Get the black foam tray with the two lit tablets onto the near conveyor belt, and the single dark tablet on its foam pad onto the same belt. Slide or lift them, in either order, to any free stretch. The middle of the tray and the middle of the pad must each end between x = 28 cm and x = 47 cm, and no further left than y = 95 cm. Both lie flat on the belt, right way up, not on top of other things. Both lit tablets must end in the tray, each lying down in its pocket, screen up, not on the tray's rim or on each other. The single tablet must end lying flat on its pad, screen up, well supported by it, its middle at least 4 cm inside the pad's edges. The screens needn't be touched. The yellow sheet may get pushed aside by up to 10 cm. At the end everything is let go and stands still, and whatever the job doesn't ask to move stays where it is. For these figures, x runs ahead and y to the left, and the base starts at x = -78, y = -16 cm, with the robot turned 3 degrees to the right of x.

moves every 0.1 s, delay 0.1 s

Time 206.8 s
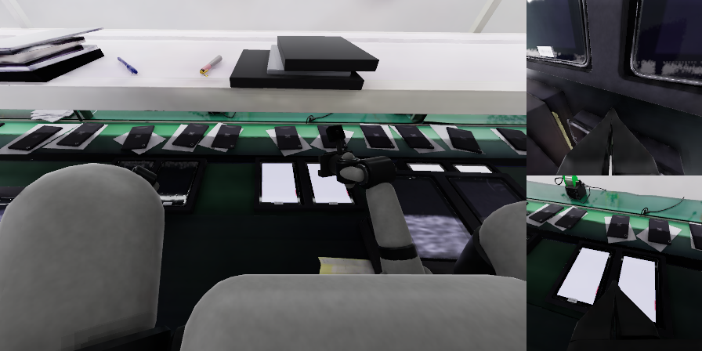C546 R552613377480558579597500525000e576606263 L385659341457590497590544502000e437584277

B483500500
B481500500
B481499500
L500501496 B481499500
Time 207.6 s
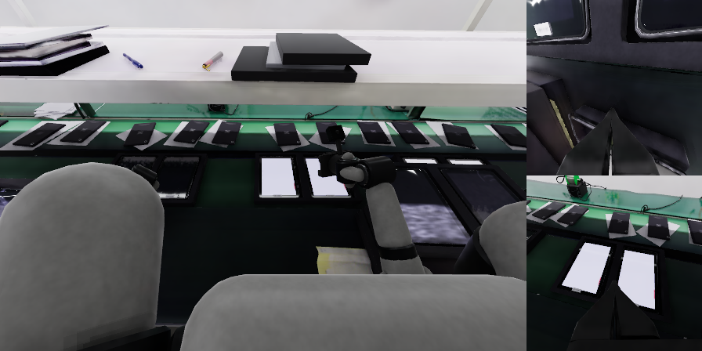C546 R552613377480558579597500525000e576606263 L385657343456590499590544502000e437584277

L500503494 B480500501
L500504493 B480499501
L500504493 B480499501
L500504493 B481499501
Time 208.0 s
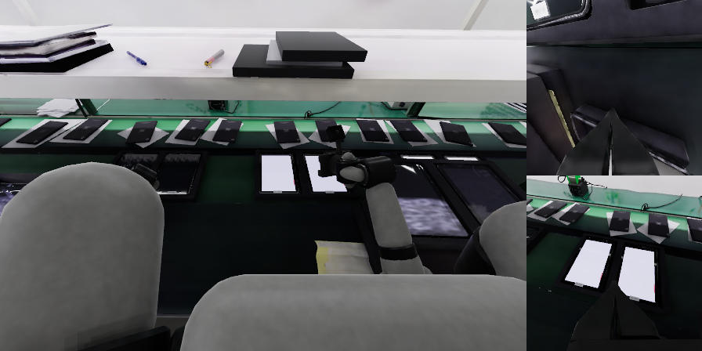C546 R552613377480558579597500525000e576606264 L385657343456590499590544502000e437584278

L501505492 B481499501
L501505492 B481499501
L501504493 B481499501
L501504493 B481500501
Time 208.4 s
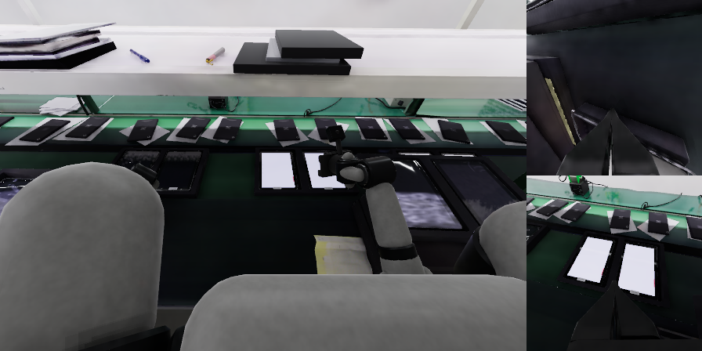C546 R552613377480558579597500525000e575606263 L384657343455589499589545502000e437583278

L501505492 B480500501
L501505492 B480500501
L501506492 B480499501
L501506492 B480499501
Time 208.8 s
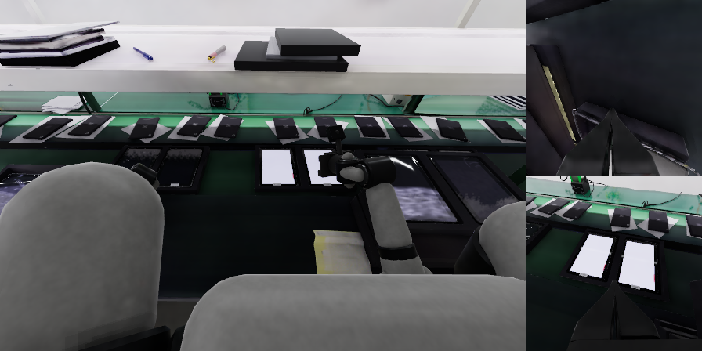C546 R552613377480558579597500525000e576606264 L384656343455589499589545502000e437583278

L501506492 B481499501
L502506492 B481499501
L502508490e500502497 B481500502
L501507491 B480499501
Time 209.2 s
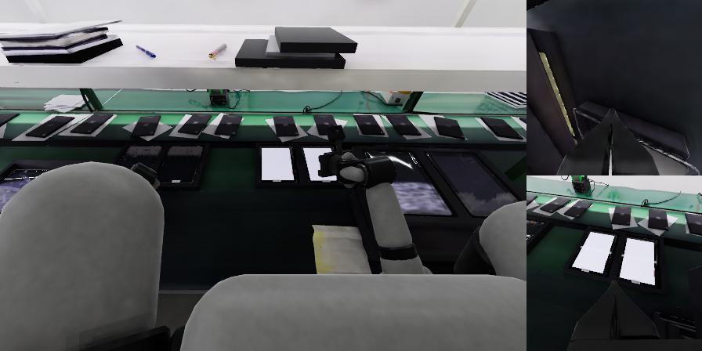C546 R552613377480558579597500525000e576606263 L384656344454589499589546501000e437583277

L501507491 B479499501
L502507491 B484499501
L502507491 B490500501
L503507491 B495500501
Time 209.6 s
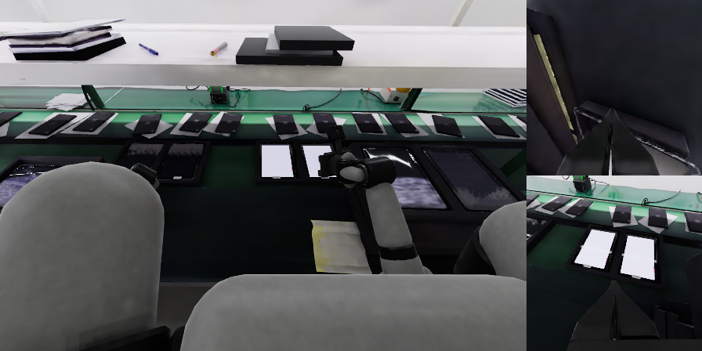C546 R552613377480558579597500525000e576606264 L384656343454589499589546501000e437583278

L502507491
L503507492
L503507492
L504500498
L506494505
L513483505507503495500
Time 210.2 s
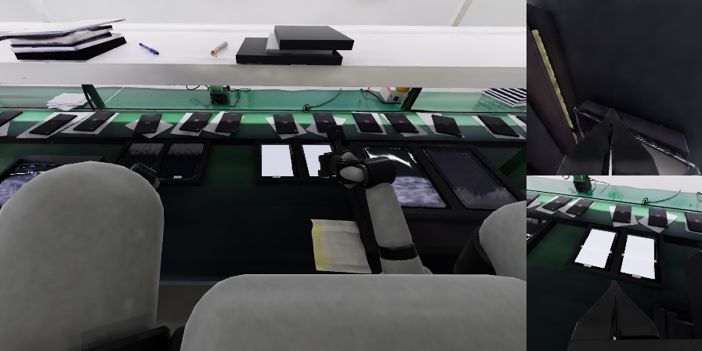C546 R552613377480558579597500525000e576606263 L384656343455589496589545501000e436584274

L519472506517508492500
L514473495521507490514
L505479482520503490507
L510488477520501487508
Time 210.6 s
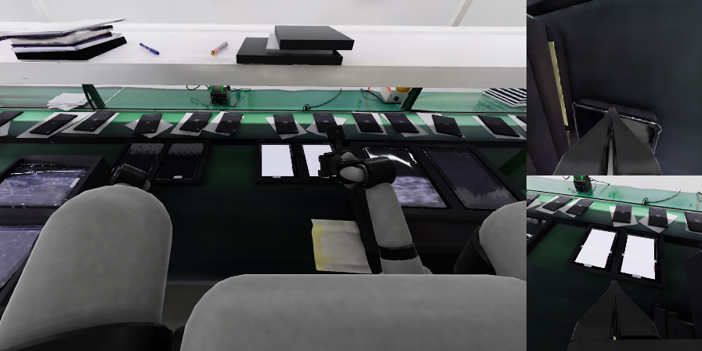C546 R552613377480558579597500525000e576606263 L390648340468592521595531507008e433591258

L516491476521502486500
L516488477521501487508
L518489476521501486507
L518488476522501486510
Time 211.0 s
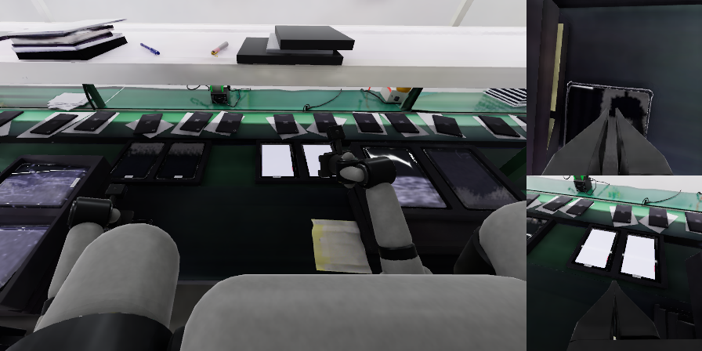C546 R552613377480558579597500525000e576606263 L395645329485587546599510513013e441599236

L515485476522500486506
L516486476522500486509
L514485477522499487506
L514485470520496486512
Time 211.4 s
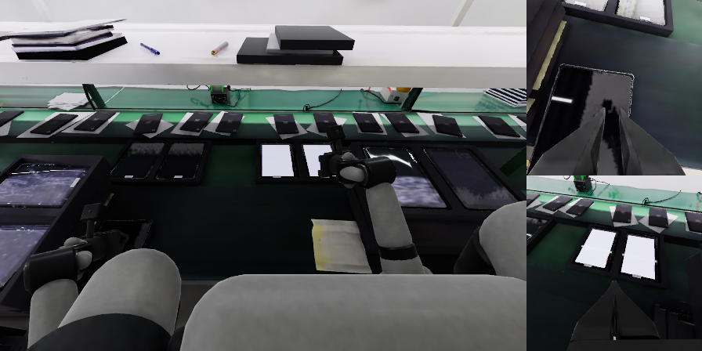C546 R552613377480558579597500525000e576606263 L400642317500572569598486515024e456604220

L514485465518494484509
L512487459515492483516
L512489457513491482511
L511489455512490482516
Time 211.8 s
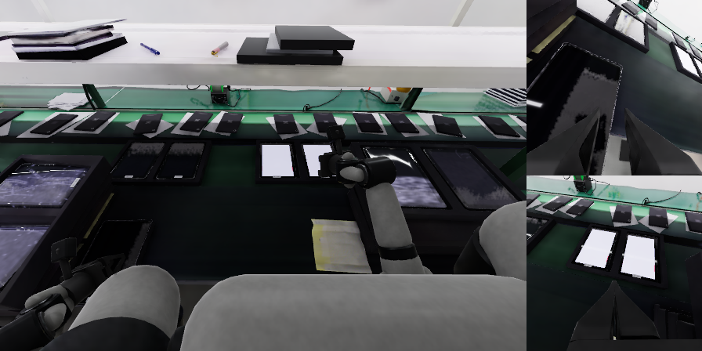C546 R551613377480558579597500525000e576606263 L404640299507556583589459520042e473605213

L511490454512489482511e540500500
L511491454512489482516e538500505
L510492455513489482511
L506493475508494490507
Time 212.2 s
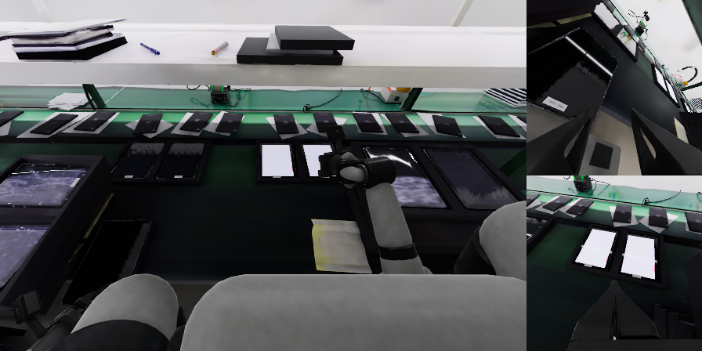C546 R551613377480558579597500525000e576606263 L409638277506540591569432525061e486605211

L501494495503498498500
L500491509503501502500
L499489510503502502500
L499490509503502502500
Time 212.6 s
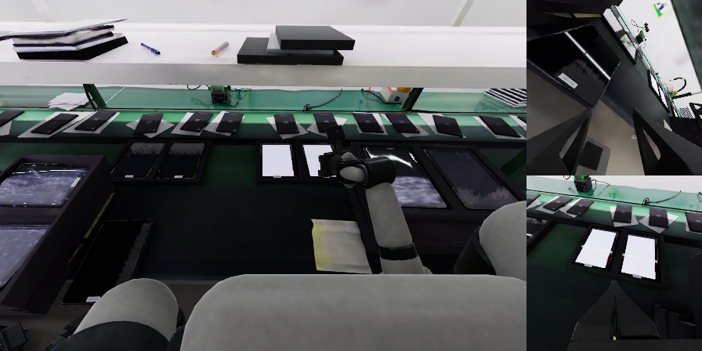C546 R551613377480558579597500525000e576606263 L410639275505540592567430526062e488604210

L499491509502502502500
L499493507
L499495504e501501505
L499497502e502501504
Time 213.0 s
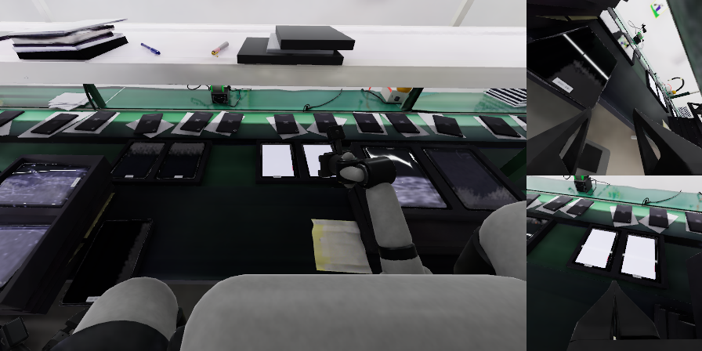C546 R551613377480558579597500525000e576606263 L410637277506537593568430523062e488604211

L499498501
hold
hold
hold
hold
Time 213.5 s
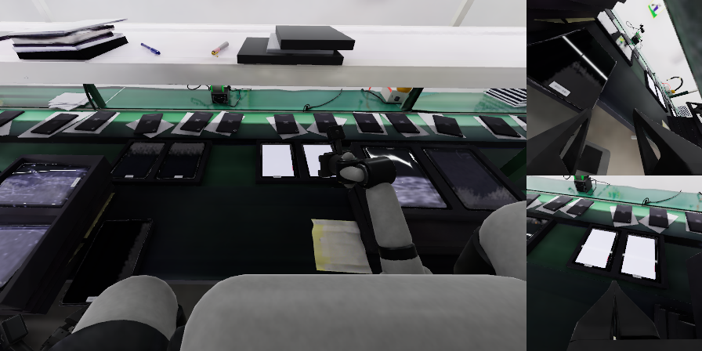C546 R551613377480558579597500525000e576606263 L410637278506537593568431523062e488605212

hold
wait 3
L495503499504497492500
L490508497508494484500
L487512496509493479508
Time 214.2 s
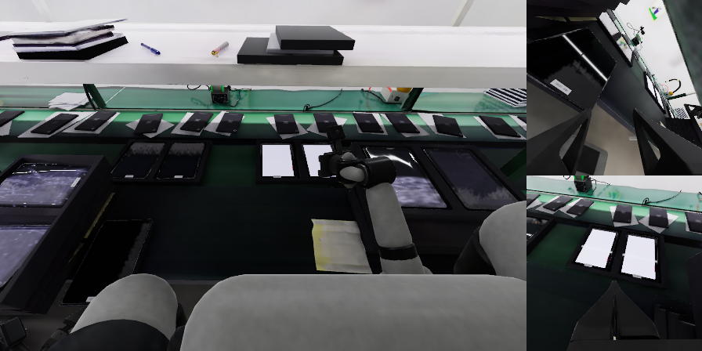C546 R551613377480558579597500525000e576606263 L408639276506533594559423523062e486606214

L486508499509494480508e479505517
L485507501510494481509e478505518
L485508501509494481505
L487509500509494481507
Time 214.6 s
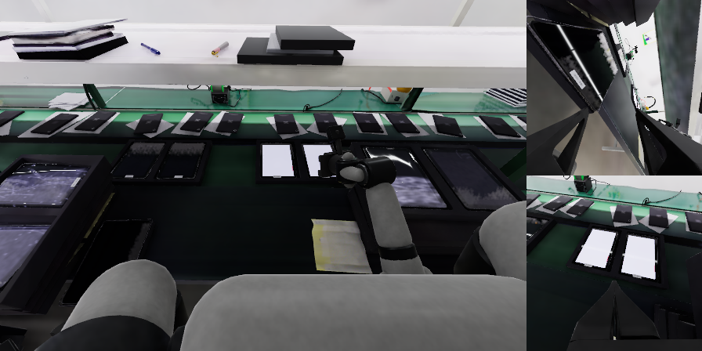C546 R551613377480558579597500525000e576606263 L404645275504520598532407517073e478607219

L486508500509494481505
L487510501509495483506
L487512501509496486500
L490517502508497491500
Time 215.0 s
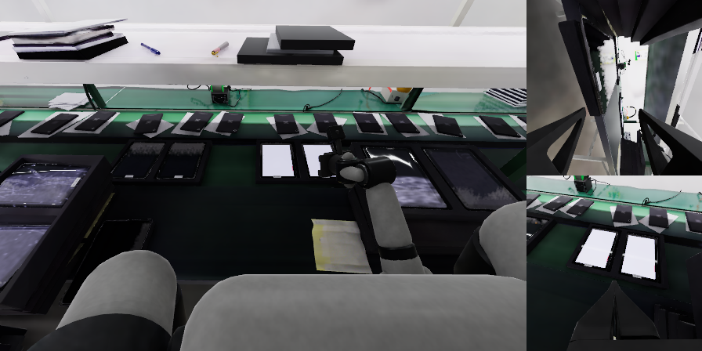C546 R551613377480558579597500525000e576606263 L399650273499507600507401507080e470608222

L491520503508498494500e477495498
L492516507507499497500e479495498
L492514508504499498500
L493509510501499500491
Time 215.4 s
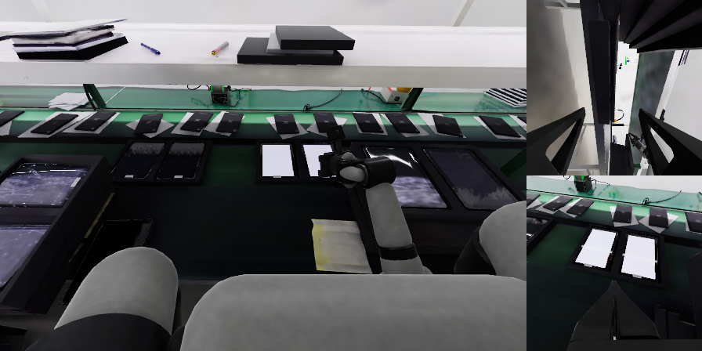C546 R551613377480558579597500525000e576606263 L396658275496498600500400498080e463607224

L497504519501500500490
L497499524501500501486
L497500524500500500493
L498501524499500500489e497500508
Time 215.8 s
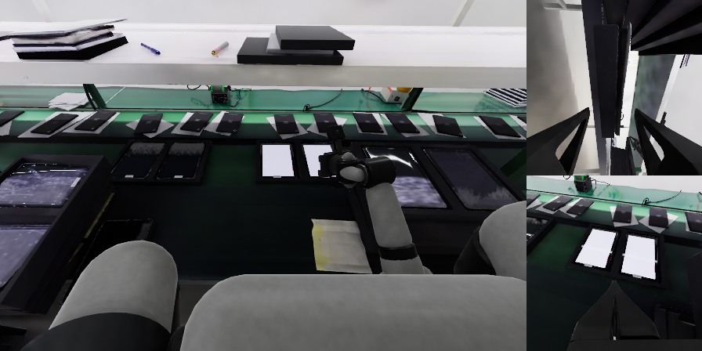C546 R551613377480558579597500525000e576606263 L395658283496496600501400496063e460607228

L500502523499500500493e499500508
L500502513499500500460
L498500504499500501460
L499502499498500501460
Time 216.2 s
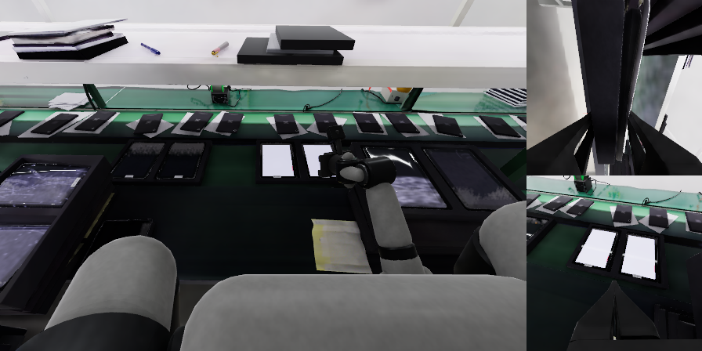C546 R551613377480558579597500525000e576606263 L395658289496495600500400495030e460607231

L499501499499500500470
L499502499499500500470
L499501499499500500470
hold
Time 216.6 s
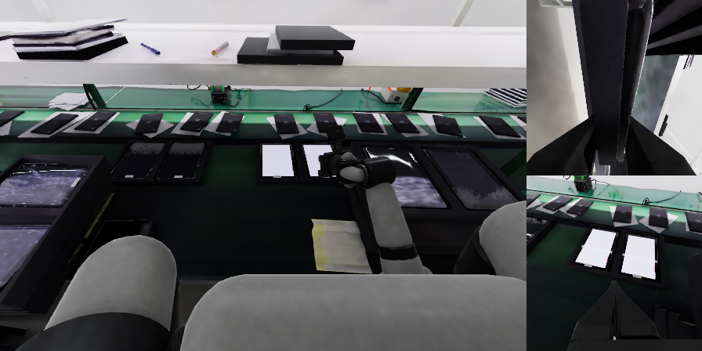C546 R551613377480558579597500525000e576606263 L395658289496495600500400495030e460607231

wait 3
L503491501
L505482503499500500490
L507476506
L508475509501499500490
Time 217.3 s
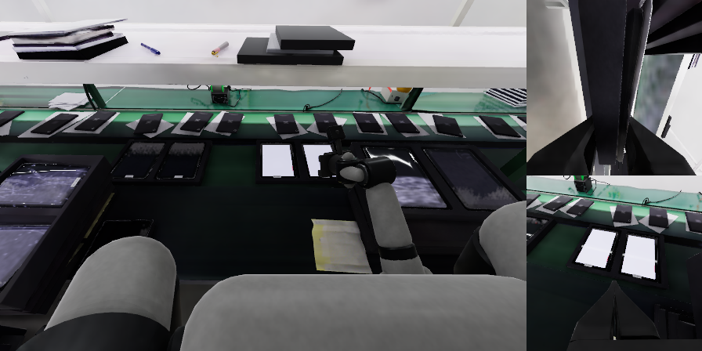C546 R551613377480558579597500525000e576606263 L396656289497501600500400501030e463608231

L508473523502501501490
L507470537503503501490
L509471555505505501490
L507472564505505502490
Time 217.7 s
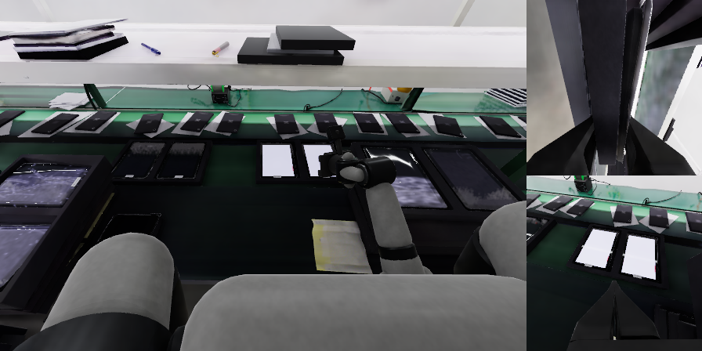C546 R551613377480558579597500525000e576606263 L400650302500505600499400505030e468609239

L509475567504505501490
L512476568504506500490
L512475567504506500490e497494535
L512474566504505500490
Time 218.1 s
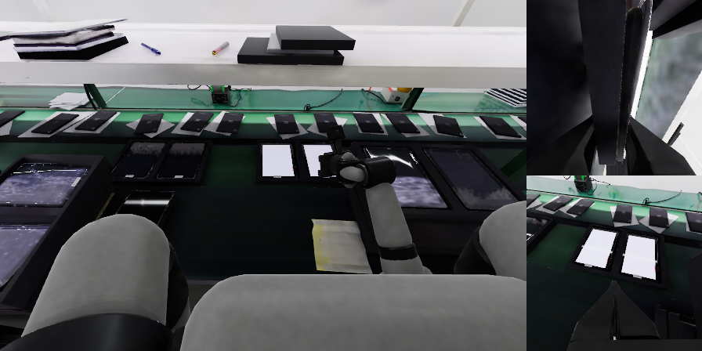C546 R551613377480558579597500525000e576606263 L405647323507507599499400507030e467608251

L513475562505505500490
L515475561505505501490
L522478559504505500490
L524478557504505500490
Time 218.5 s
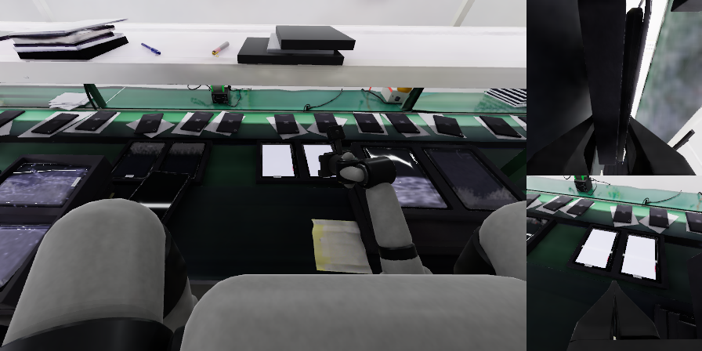C546 R551613377480558579597500525000e576606263 L411644345514508599500400509030e468606263

L527479552504502500490
L528480549504499501490
L532480546504498500490
L536480545504498500490
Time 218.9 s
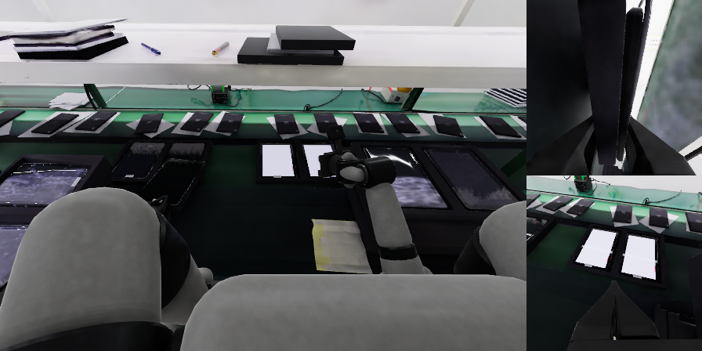C546 R551613377480558579597500525000e576606263 L422643361515511598500401511030e475603273

L539479543504498500490e532492517
L540479541504498500490e533491514
L543480537505497499490
L543484534504496500490
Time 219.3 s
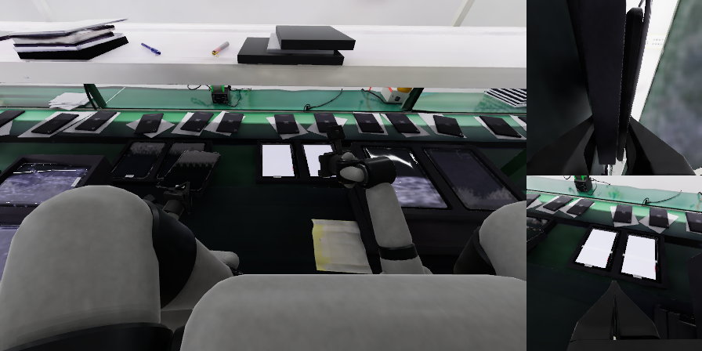C546 R551613377480558579597500525000e576606263 L438642375512512599500401512030e487600279

L547485534503497500490
L548485534503498499490
L545483534504498499490
L544483534504497500490
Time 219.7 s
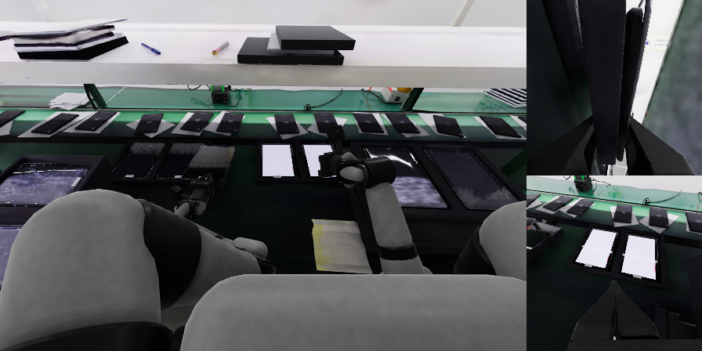C546 R552613377480558579597500525000e576606263 L456642386509514599500401514030e498596282

L538484536503496500490e515491504
L532486537502496499490e507493505
L516487536502494500490
L502487537501492501490
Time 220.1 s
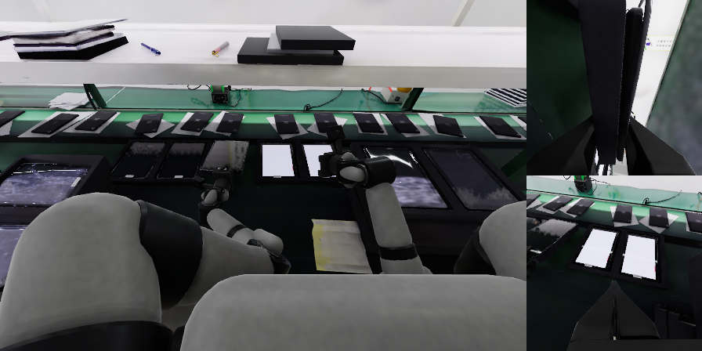C546 R552613377480558579597500525000e576606263 L469644398503518598500402518030e503593284

L499479529503495501490
L498473519506499501490e494497505
L496476511506500501490e497500500
L496483506504500501490
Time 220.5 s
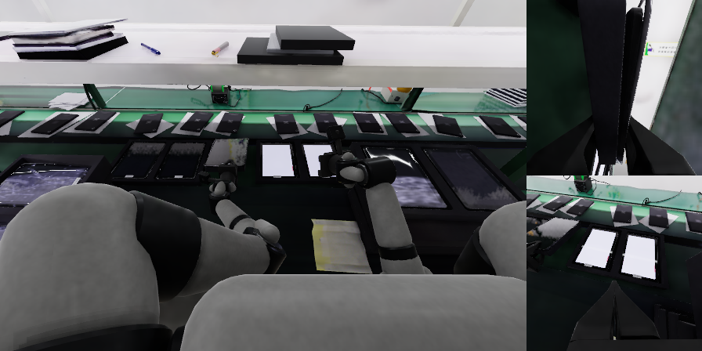C546 R552613377480558579597500525000e576606263 L470642404499518598499402518030e501591287

L495486505504499500490
L496484506504499500490
L499484507505500500490
L499485506504500501490
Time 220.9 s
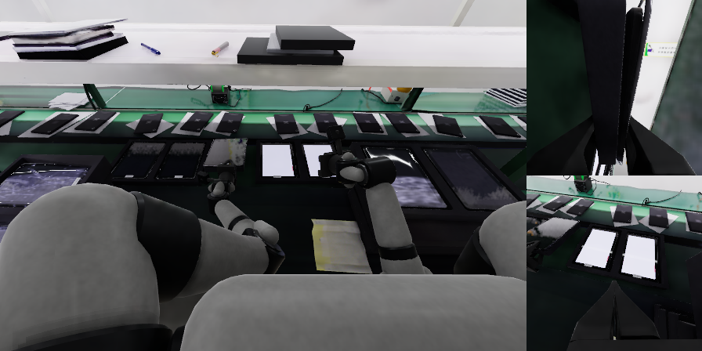C546 R552613377480558579597500525000e576606263 L468641404498517598499401517030e501591287

L500489504
L500495502
hold
hold
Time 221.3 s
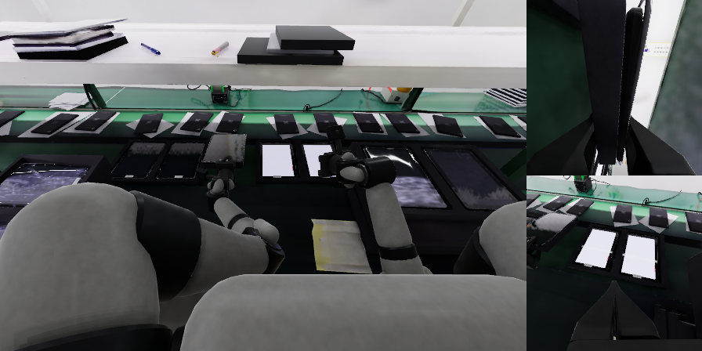C546 R552613377480558579597500525000e576606263 L468639405498515599500401515030e501591288

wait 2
L502503499498500500490
L503506498497500500490
L504509497495500500490
L505511497494500500490e497506494
L506511497494500499490e496507493
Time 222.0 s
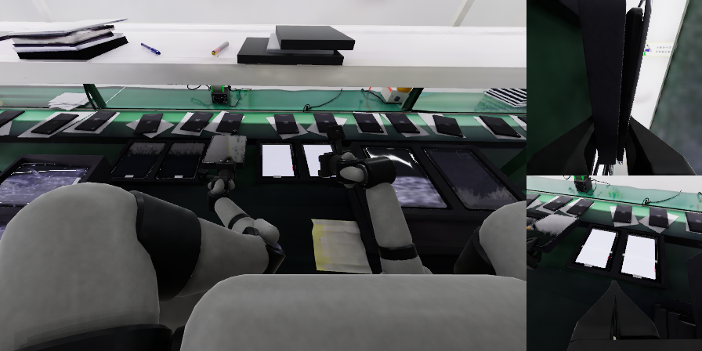C546 R552613377480558579597500525000e576606263 L469640405498518598500402518030e501591287

L506512495494500499490
L498516493494499500514
L498515495496499500511
L500512498496500500532e490506496
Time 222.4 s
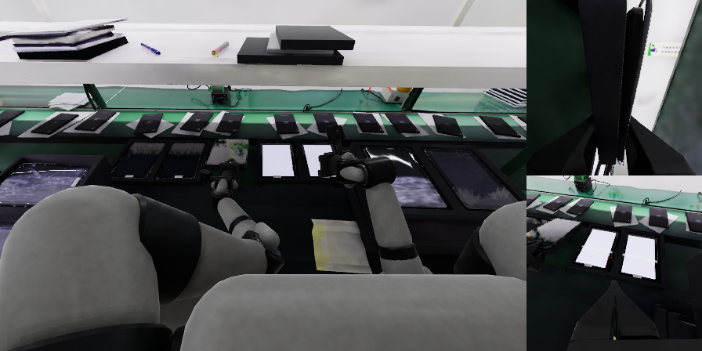C546 R552613377480558579597500525000e576606263 L471643405499522597499403522039e500593286

L498512498494500500523e489506497
L497517496491500501536
L496521495489499500524
L498517496489499500518
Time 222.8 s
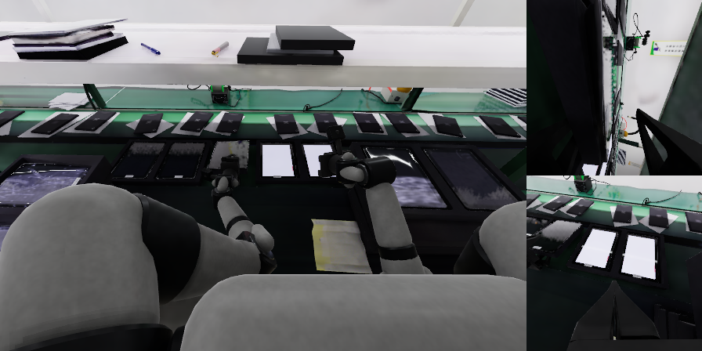C546 R552613377480558579597500525000e576606263 L471645407499528596499404528086e497593287

L497514496490500500505
L497513496491500500500e493501500
L498512495492500500500e493502499
L497511490494500500500
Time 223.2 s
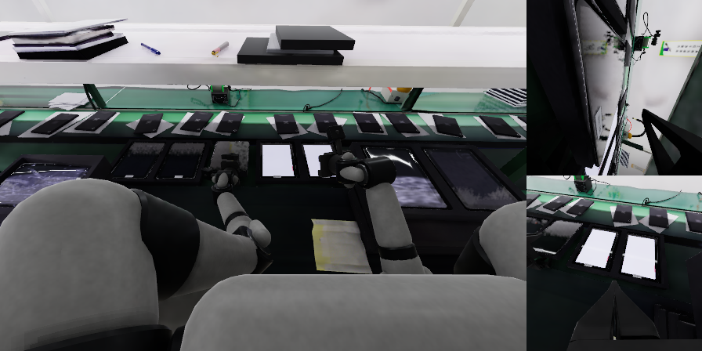C546 R552613377480558579597500525000e576606263 L471646408499534594499406534089e496593288

L498511485495501500500
L499511476496503499500
L501513468496504498500
L500513464497506496500
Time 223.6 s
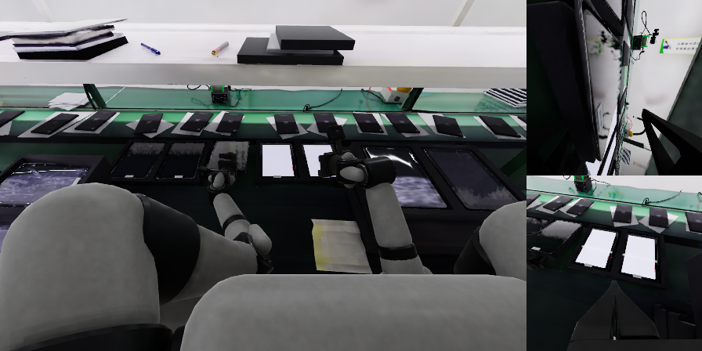C546 R552613377480558579597500525000e576606263 L470643403502532595501405532089e496596284

L498512464497508496500
L490504470500509496500e489515480
L482495476504509497500e482513485
L473490481504508499500
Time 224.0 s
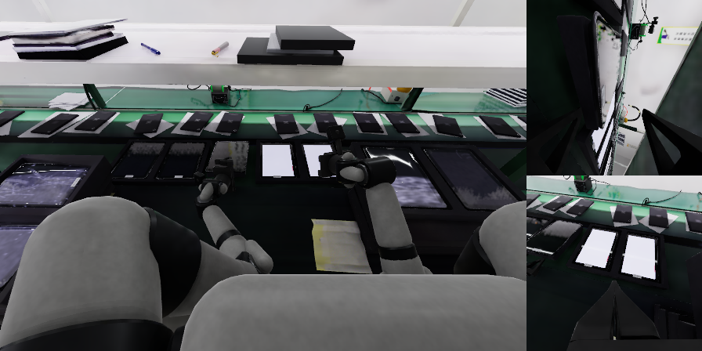C546 R552613377480558579597500525000e576606263 L468638395517525595499403525090e494600279

L470490484503507499500
L470487490502506500500
L472487493502505500500
L484499493
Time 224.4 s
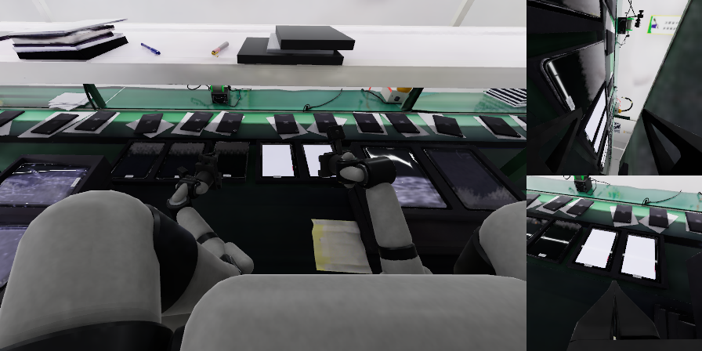C546 R552613377480558579597500525000e576606263 L457628393525515595500401516090e487601278

L493511492496500500500
L499516492495500500500
L499517491495500500500
L499517491495500500500
L499517491495500500500
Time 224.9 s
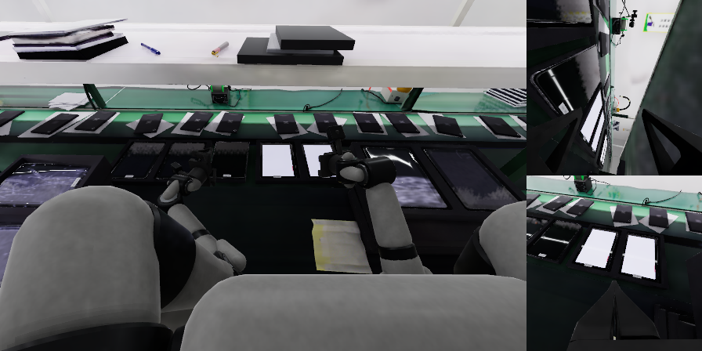C546 R552613377480558579597500525000e576606263 L455627393526515596500401515090e484601279

L500514493496500500500
L499510495497500500500
L499504498
hold
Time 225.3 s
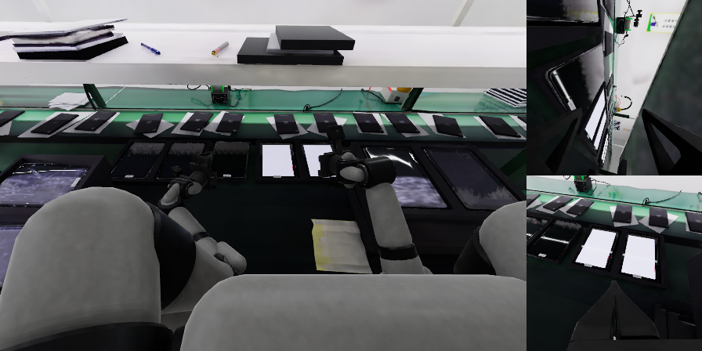C546 R552613377480558579597500525000e576606263 L456630391526517595500402518090e484601279

hold
hold
hold
hold
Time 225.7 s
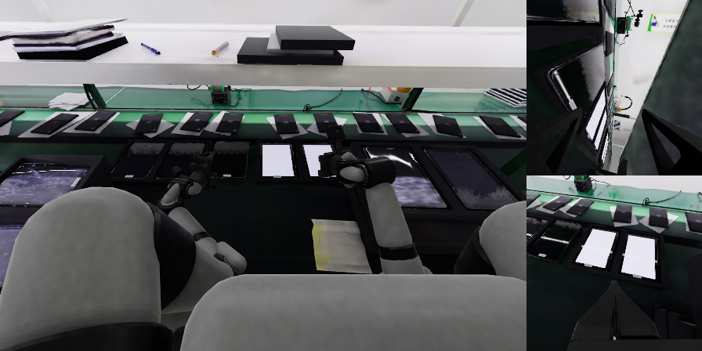C546 R552613377480558579597500525000e576606263 L456630391526518595500402518090e484601279

hold
hold
hold
hold
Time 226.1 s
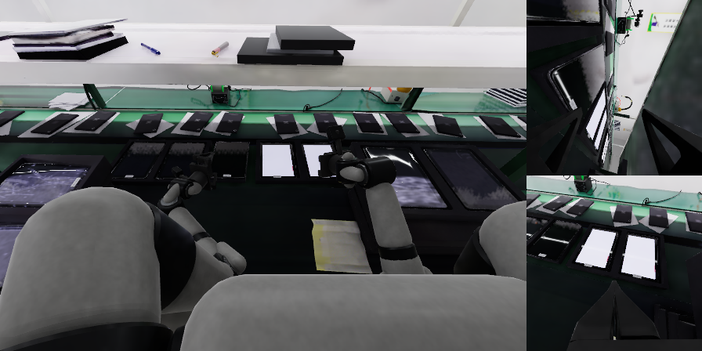C546 R552613377480558579597500525000e576606263 L456630391526518595500402518090e484601279

hold
hold
hold
hold
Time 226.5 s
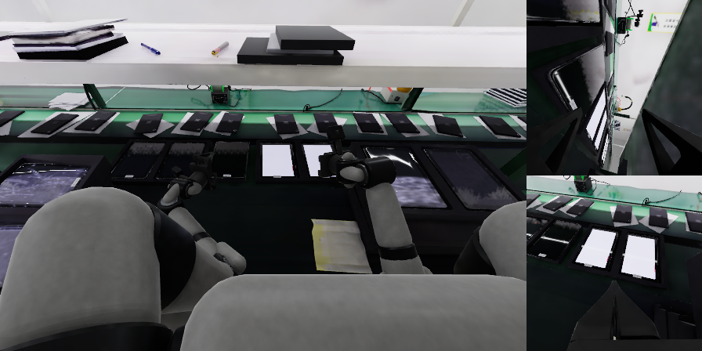C546 R552613377480558579597500525000e576606263 L456630391526518595500402518090e484601279

done
